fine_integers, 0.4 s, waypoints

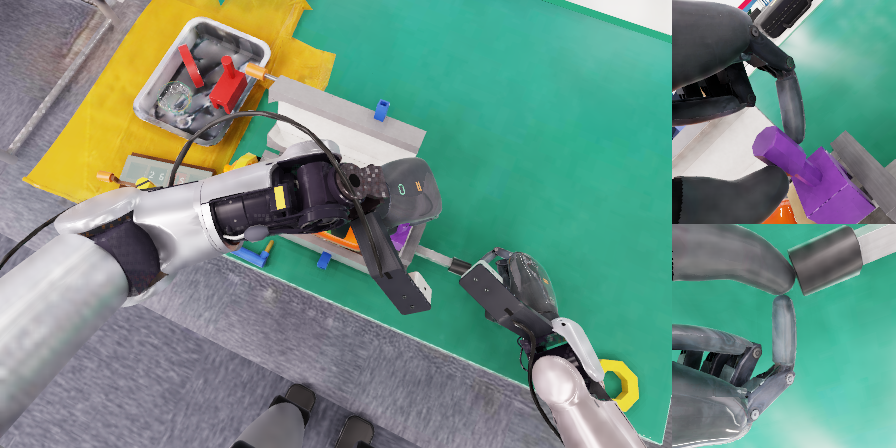R 420 -75 46, 3 68 -73, 100 -4 0, 3, tips 43 119 77, 47 113 138, 32 95 72, 10 104 72, -13 111 70. L 404 67 143, 6 5 -100, -75 67 -1, 16, tips 38 -127 87, 44 -124 146, 18 -97 70, -3 -104 71, -18 -108 68. Camera 203 77 759, 25 12 -96, 45 -89 0
42000,-7509,4600,-18259,-17461,-7209,338,4315,11918,7653,4747,11280,13823,3232,9526,7169,988,10402,7236,-1317,11143,7009,40356,6713,14265,-12522,27998,400,1628,3839,-12699,8679,4355,-12444,14550,1815,-9675,6956,-257,-10375,7069,-1848,-10769,6775

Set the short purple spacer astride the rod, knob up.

41864,-7243,4723,-18117,-17518,-7227,233,4317,11929,7673,4754,11310,13847,3232,9526,7168,988,10402,7236,-1317,11144,7007,40409,6794,13202,-12536,28000,410,1016,3842,-12705,8710,4347,-12383,14517,1815,-9673,6959,-258,-10372,7076,-1848,-10769,6775
